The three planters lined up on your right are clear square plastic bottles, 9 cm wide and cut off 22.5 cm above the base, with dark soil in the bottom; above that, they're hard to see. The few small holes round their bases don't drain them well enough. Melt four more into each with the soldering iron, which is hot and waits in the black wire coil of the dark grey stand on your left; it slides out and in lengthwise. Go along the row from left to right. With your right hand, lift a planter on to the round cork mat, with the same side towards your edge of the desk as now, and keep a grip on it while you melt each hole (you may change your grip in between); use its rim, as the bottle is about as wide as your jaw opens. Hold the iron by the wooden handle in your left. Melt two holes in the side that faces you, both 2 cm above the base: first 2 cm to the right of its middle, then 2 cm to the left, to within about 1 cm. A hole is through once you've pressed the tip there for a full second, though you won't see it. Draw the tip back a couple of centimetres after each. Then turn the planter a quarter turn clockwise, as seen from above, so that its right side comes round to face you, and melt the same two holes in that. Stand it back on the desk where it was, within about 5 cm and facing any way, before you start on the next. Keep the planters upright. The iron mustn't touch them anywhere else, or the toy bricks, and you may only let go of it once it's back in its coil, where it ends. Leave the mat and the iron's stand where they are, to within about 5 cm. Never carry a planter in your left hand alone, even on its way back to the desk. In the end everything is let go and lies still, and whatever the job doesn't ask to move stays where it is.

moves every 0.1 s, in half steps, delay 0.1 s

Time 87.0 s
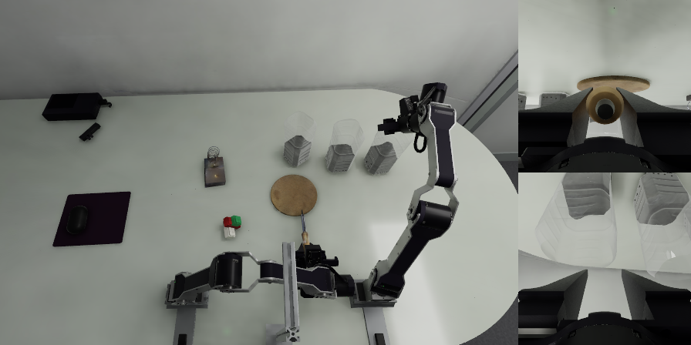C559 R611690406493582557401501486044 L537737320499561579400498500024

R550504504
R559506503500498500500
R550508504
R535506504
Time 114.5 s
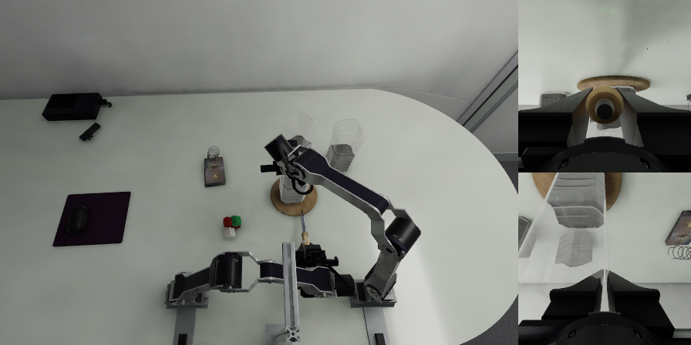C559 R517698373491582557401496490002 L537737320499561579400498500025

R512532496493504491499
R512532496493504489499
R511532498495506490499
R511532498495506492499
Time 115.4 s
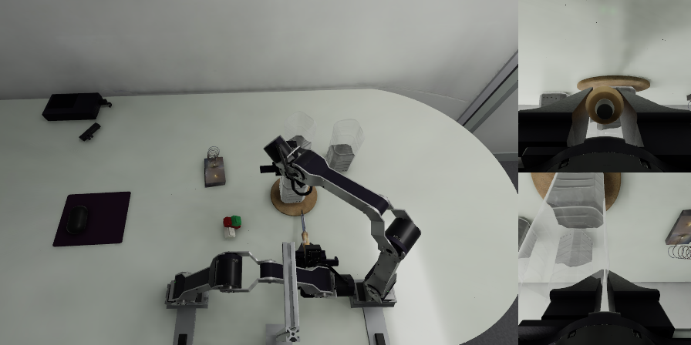C559 R517699373491581557401496490002 L537737320499561579400498501024

R509528493494502493499 L482496530
R509528493495502492499 L486494531
R509528493495502492499 L492496527
R509528493492502493499 L492496527
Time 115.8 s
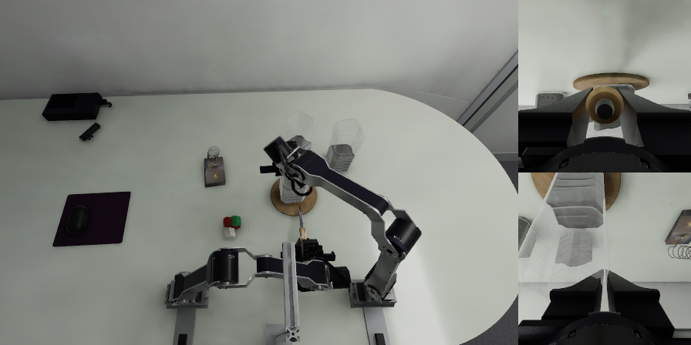C559 R517699373491581558401496490002 L535737326499561579400497501024

R509528493492502493499 L493498525
R511528493492502493499 L494498515
R511528493495502492499 L495498513
R513528494495502492499 L497498514
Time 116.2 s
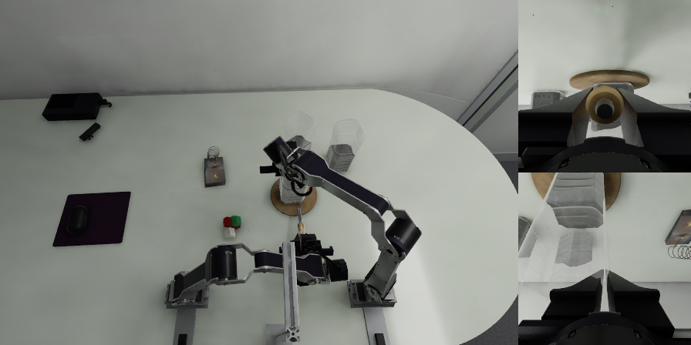C559 R517699373491581558401496490002 L534737328499561579400497500024

R511528493492502493499 L496498516
R511528493492502493499 L496498516
R512528496493502491499 L496496516
R511528493493502491499 L496496518
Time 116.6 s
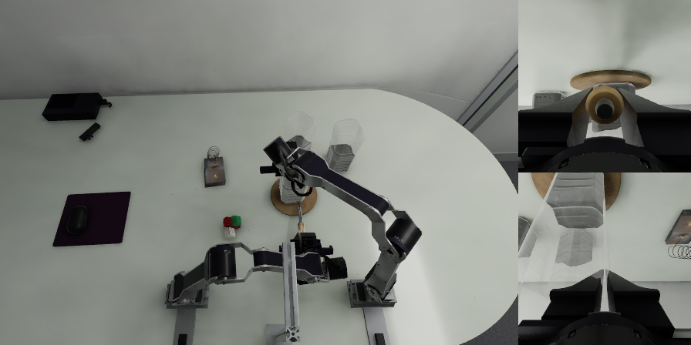C559 R517698373491581558401496490002 L535737329499562579400497502024

R511528493493502491499 L496496518
R511528493492502493499 L495496519
R511528493492502493499 L493496519
R511528493492502493499 L494496517
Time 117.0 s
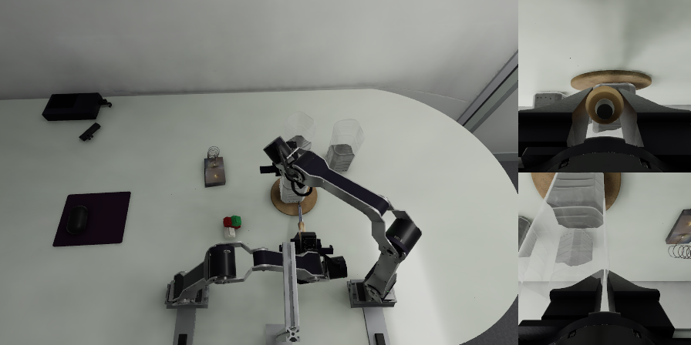C559 R517698373491581558401496490002 L535737329500562578400497502024

R511528493492502493499 L494496517
R511528493492502493499 L494496517
R511528493492502493499 L494496517
R511526493492502493499 L494496517
R511526493492502493499 L494496517
R511528493492502493499 L494498517
R511528493492502493499 L494498517
R511526493492502493499 L494496517
R511526493492502493499 L494496517
R511526493492502493499 L494498517
R511528493492502493499 L494498517
R511526493492502493499 L494496517
R511526493492502493499 L494498498
R511526493492502493499 L496498482
R511526493492502493499 L493498463
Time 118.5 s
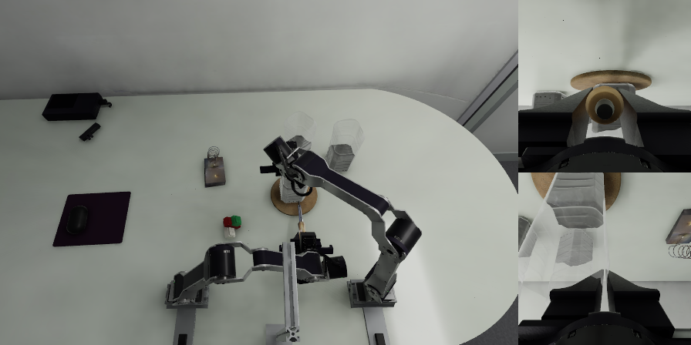C559 R517698373492581558401496491002 L534737329499561579400498499024

R511528493492502493499 L492498448
R511528493492502493499 L473500464
R511528493492502493499 L460500487
R511526493492502493499 L454498502
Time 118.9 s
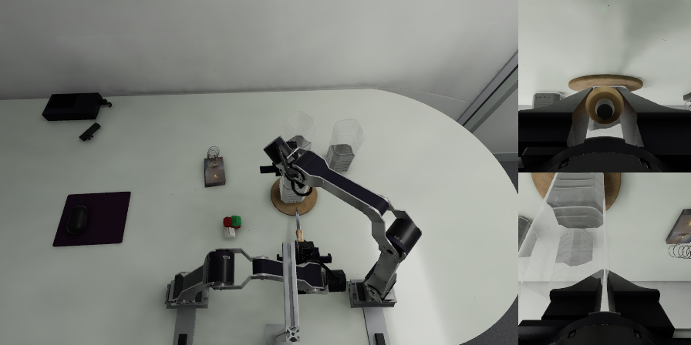C559 R517698373492581558401496491002 L530738322498562579400497501024

R511526493492502493499 L471494515
R511528493492502493499 L483494523
R511528493492502493499 L488494526
R511526493492502493499 L490496520
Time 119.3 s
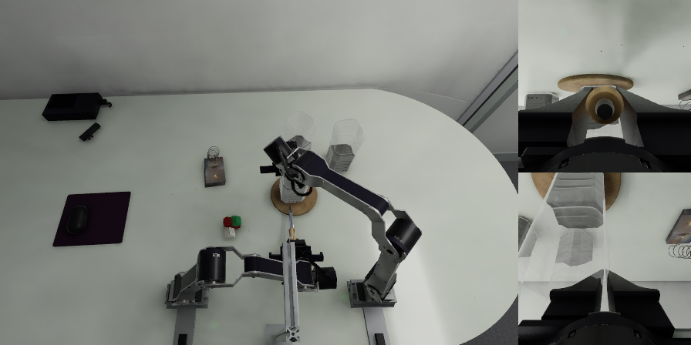C559 R517698373492581558401496491002 L526737324499561579400497501024

R511526493492502493499 L494496517
R511526493492502493499 L494498517
R511528493492502493499 L496498518
R511526493492502493499 L494498515
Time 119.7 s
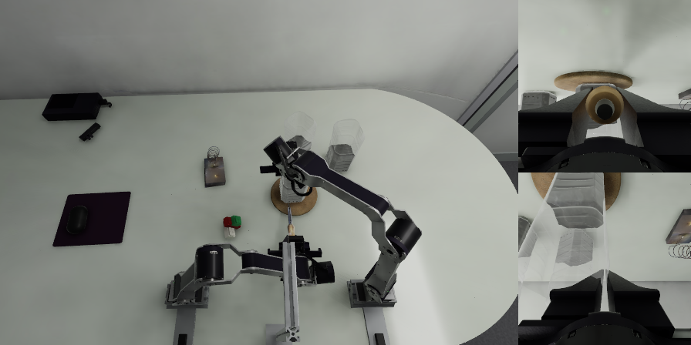C559 R517698373492581558401496491002 L525737328499561579400497501024

R511526493492502493499 L496498511
R511526493492502493499 L497498507
R511528493492502493499 L498498506
R511526493492502493499 L497498507
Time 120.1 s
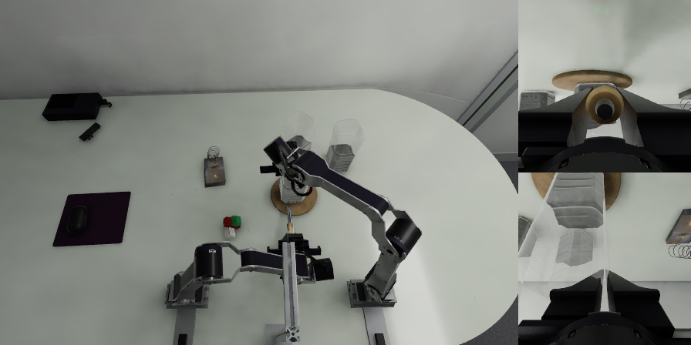C559 R517698373492581558401496491002 L525737329499561579400497500024

R511526493492502493499 L497498507
R511528493492502493499 L497498507
R509528493492502493499 L497498507
R511526493492502493499 L497498507
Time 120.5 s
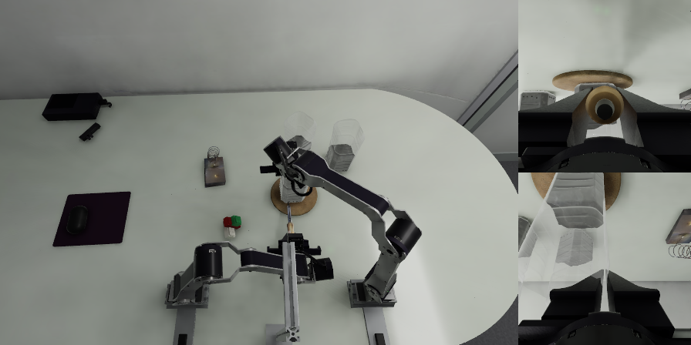C559 R517698373492581558400496491002 L525737329499562579400497501024

R509526493492502493499 L498498506
R509526493492500493499 L498498506
R509526493492500493499 L498498506
R509526493492500493499 L498498506
R509526493492500493499 L498498506
R509526493492500493499 L498498506
R509526493492500493499 L498498506
R509526493492500493499 L498498506
R509526493492500493499 L498498506
R509526493492500493499 L498498506
R507522494495500492499 L499498485
R506516496496500492499 L503496465
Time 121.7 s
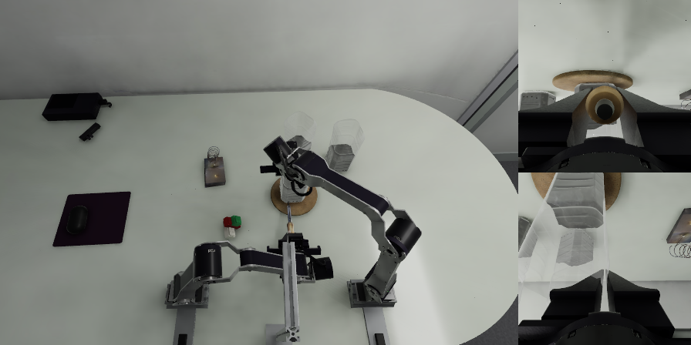C559 R517698373492581558400496491002 L525737329499562579400498500024

R503512499498500493499 L503486446497500501490
R502506501500500494499 L510476433491504501490
R502496501498500493499 L492458454487504500490
R504484501 L475442480485504499490
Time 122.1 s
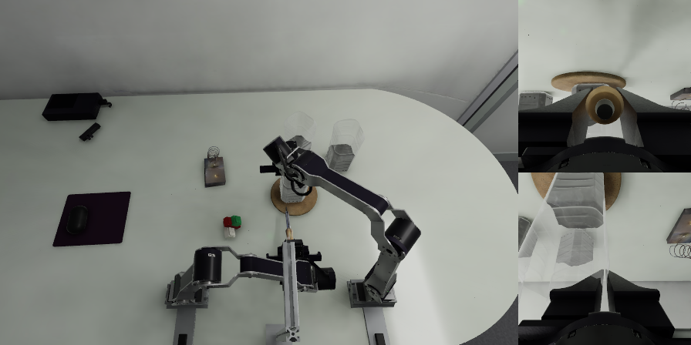C559 R517699373493581558400497491002 L523734321497565576400497499024

R504472500 L463432497486500497490
R511460500 L448442502489498496490
R516446502 L435454501493498497490
R517432506507500503499 L427460500
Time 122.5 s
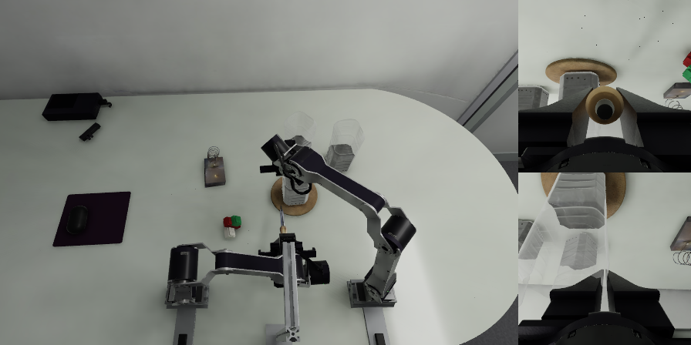C559 R518698372497585553400501491002 L517724321498569572400499498024

R510436512512500507499 L452474497
R533446515514500507499 L454474502496500500490
R558460511511500506499 L443474509493500502490
R579466512511504504499 L428466516494498500490
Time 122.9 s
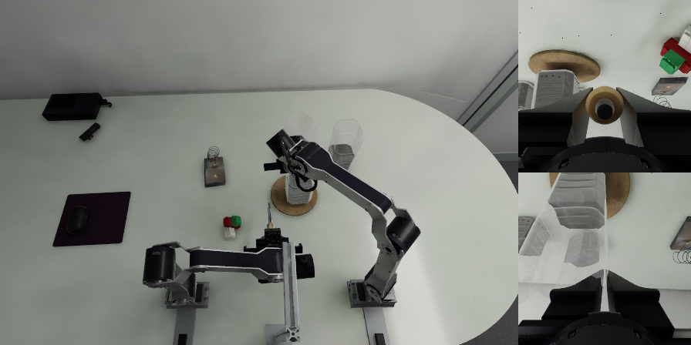C559 R522695372495585553401501490002 L507719323497571570400498497024

R554466510512504502499 L452476510
R546466509511500504499 L455476513494498498490
R554468510511498506499 L447476521492498499490
R577466512511502504499 L436470529493496497490
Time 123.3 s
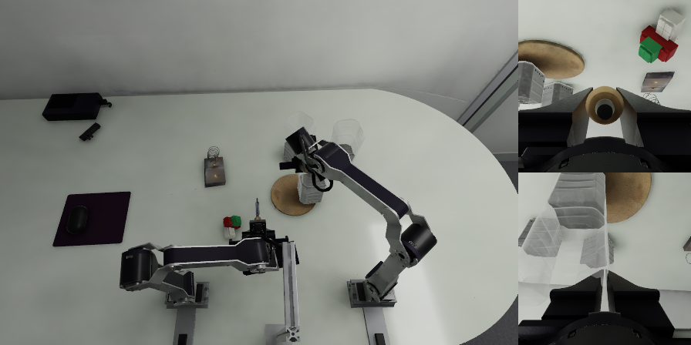C559 R535695373494585552401500490002 L495713327496574567400498496024

R557466513513504500499 L456478520495496496490
R548466509511502504499 L456480522494496498490
R552468509513498505499 L449480528492498499490
R574466513514502503499 L438474539493494497490
